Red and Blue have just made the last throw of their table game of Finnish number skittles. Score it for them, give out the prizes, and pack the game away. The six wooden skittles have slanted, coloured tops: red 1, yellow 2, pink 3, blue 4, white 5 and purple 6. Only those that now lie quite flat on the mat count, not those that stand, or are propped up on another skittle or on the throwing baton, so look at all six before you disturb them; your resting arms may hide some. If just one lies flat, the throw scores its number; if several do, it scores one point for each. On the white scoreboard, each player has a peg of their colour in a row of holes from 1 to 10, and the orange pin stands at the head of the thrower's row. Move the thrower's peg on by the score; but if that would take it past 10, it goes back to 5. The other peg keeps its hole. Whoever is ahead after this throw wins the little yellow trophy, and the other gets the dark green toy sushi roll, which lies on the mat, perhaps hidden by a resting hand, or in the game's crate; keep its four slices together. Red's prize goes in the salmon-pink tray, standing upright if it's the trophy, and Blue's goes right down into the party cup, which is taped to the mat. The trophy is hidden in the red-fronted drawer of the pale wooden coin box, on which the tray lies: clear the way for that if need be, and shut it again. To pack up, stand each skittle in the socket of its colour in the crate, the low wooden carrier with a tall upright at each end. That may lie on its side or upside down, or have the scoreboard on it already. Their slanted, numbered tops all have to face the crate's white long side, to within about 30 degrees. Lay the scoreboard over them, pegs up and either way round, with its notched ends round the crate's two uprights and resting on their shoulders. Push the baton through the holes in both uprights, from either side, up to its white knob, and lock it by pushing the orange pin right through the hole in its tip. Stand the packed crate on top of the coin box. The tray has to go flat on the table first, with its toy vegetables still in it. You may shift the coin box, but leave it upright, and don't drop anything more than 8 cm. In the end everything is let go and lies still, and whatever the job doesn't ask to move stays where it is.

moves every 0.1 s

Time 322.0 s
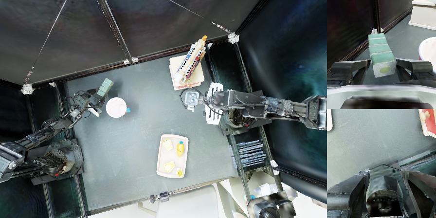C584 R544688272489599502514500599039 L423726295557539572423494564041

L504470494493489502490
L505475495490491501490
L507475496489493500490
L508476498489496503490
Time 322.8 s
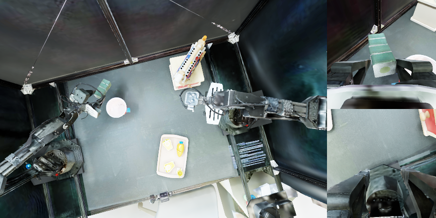C584 R544688272489599502514500599039 L425713290546560565418502557041

L504494504
L504494506
L503495505
L503495505
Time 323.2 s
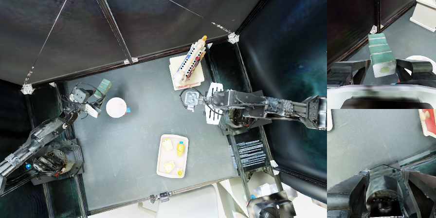C584 R544688272489599502514500599039 L425712291547560565418502557041

L503497504
L502498503
hold
hold
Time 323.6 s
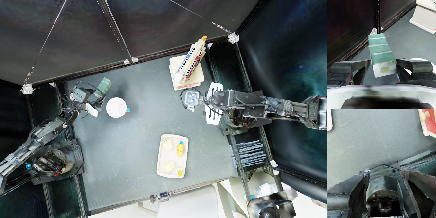C584 R544688272489599502514500599039 L426711291547559566418502557041

hold
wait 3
L495501500497499505490
L490501499494498509490
L492496497492500512490
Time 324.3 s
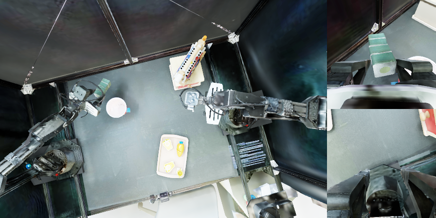C584 R544688272489599502514500599039 L424712291543565562417502555041

L497490495491504514490
L504483492488506513490
L508480489486507513490
L511482487484507513490
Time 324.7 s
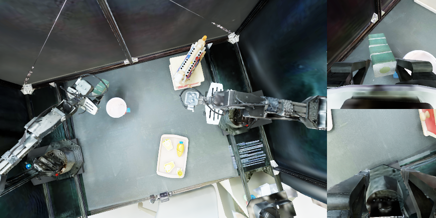C584 R544688272489599502514500599039 L424707290534580550420497560041

L512484485484507514490
L513486484483507514490
L513486484483507514490
L513488484483507514490
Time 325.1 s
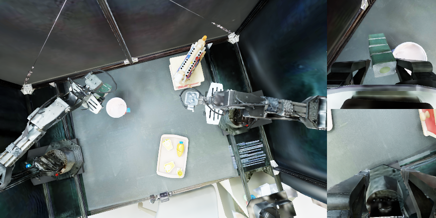C584 R544688272489599502514500599039 L428703286522593530425497566041

L513489483484507514490
L513491483484508514490
L514491482483508514490
L514492483483507514490
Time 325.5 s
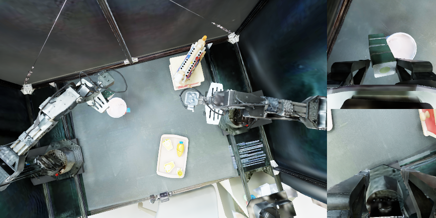C584 R544688272489599502514500599039 L432700281507599508431499572041

L513493482484507514490
L512496483484507514490
L511497483484507514490
L508498487489505509490
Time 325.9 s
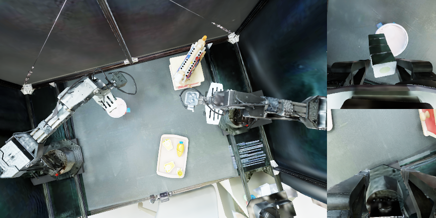C584 R544688272489599502514500599039 L436700277491599489436503577041

L506499489493503506490
L506499490496502503490
L506500490497502503490
L506500491498502502490
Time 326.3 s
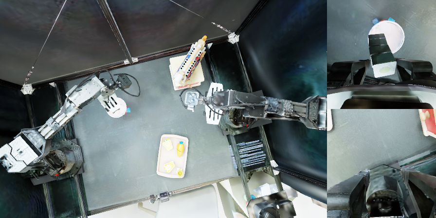C584 R544688272489599502514500599039 L437701275486598484438504578041

L505499491498502502490
L504499491498501502490
L505499491498501502490
L504499492
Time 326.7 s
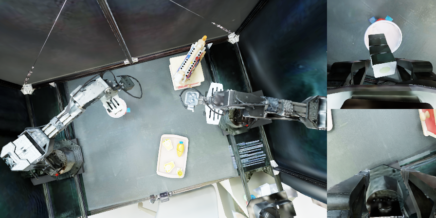C584 R544688272489599502514500599039 L439703274484597481439505579041

L503497493
L502496494
L501496495
L501496495
L501496495
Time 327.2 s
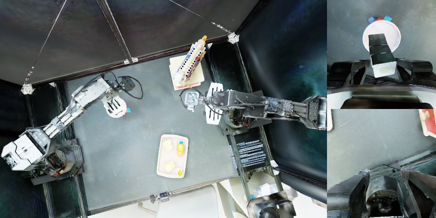C584 R544688272489599502514500599039 L439703273483597481439505579041

L501496496
L500496498
L500497499
L499497500
L500497500
L500497500
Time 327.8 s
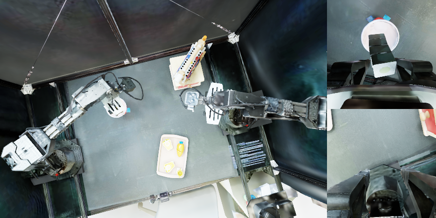C584 R544688272489599502514500599039 L439702272483597481439505579041

L500498500
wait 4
L500502500499501500490
L500505500
L500506500
L500508500498500500490
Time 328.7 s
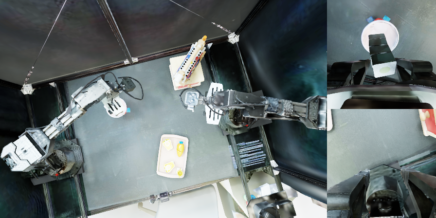C584 R544688272489599502514500599039 L440702272484597481439505579041

L500510499
L498512499
L498514499498500500490
L497514499
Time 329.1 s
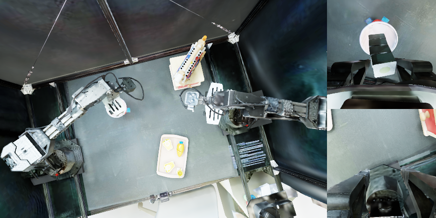C584 R544688272489599502514500599039 L441704272485597481439506579041

L497511500
L497510500497501501490
L497511500497501500490
L497513500497500500490
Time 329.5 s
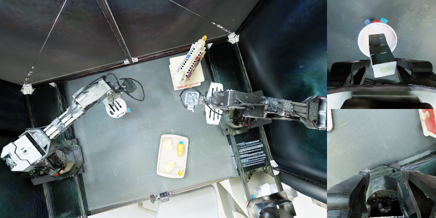C584 R544688272489599502514500599039 L441705272486597480440508579041

L497514500497500501490
L496514501497500501490
L496515500497500501490
L496516501497499501490
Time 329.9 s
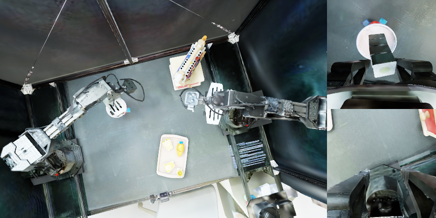C584 R544688272489599502514500599039 L441707271487597479440509580041

L496515500497499501490
L496515501497500501490
L496516500497500502490
L495516500497500502490
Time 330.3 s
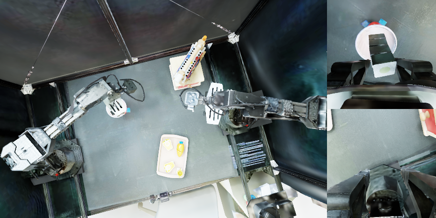C584 R544688272489599502514500599039 L441709271488597479440510579041

L496517500497499502490
L496516501497500501490
L496516501497500502490
L495516501497500502490
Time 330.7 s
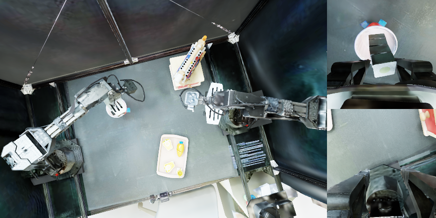C584 R544688272489599502514500599039 L441711271488597478440511579041

L495516500497499502490
L496516500497499502490
L495517501497499502490
L495517500497500502490
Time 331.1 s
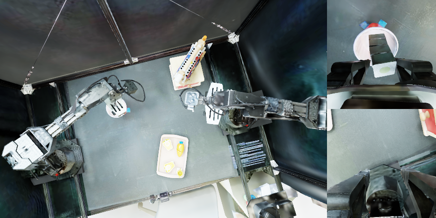C584 R544688272489599502514500599039 L441713271489597478440511579041

L495517501
L496517500498500502490
L496517500498500502490
L495517500497500502490
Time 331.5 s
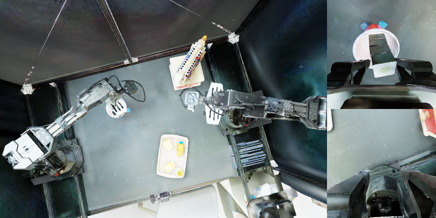C584 R544688272489599502514500599039 L442715271489597478440511579041

L495516500497500502490
L495516500498500502490
L495516500498499502490
L495516500498499502490
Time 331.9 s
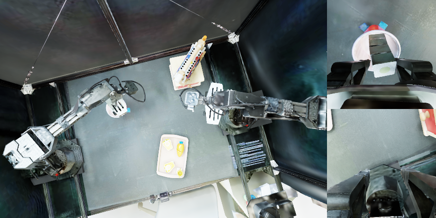C584 R544688272489599502514500599039 L442717271489597478440511579041

L495516500498500502490
L495517500497500503490
L495517500497500503490
L495517500497500502490
